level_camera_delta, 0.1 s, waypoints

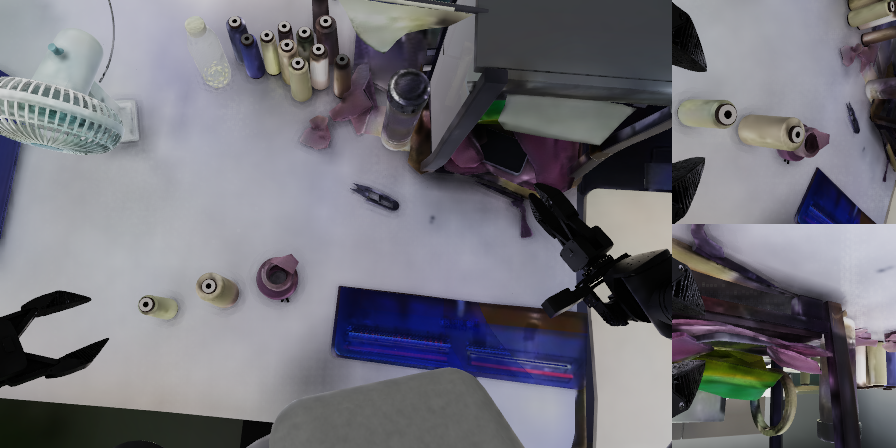R 389 887 291, -48 21 85, -12 -98 18, 37. L -390 798 44, 66 64 39, 51 0 -86, 69. Camera 980, 0 97 25, 100 0 0

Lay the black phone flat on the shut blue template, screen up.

R490506499503505503499 L500500499500500500501
